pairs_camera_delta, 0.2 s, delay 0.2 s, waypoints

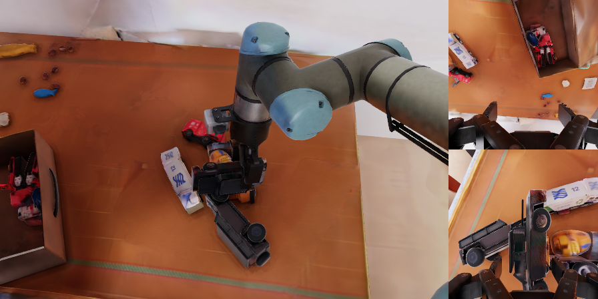R 36 47 814, -10 70 71, -22 -71 67, 73. L -417 -85 614, 8 9 99, -100 -1 8, 88. Camera 856, -5 -52 -85

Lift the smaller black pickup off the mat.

R: position x=-1 y=+5 z=+4 rotation rx=-0.2 ry=+0.0 rz=+0.2 grip=-1
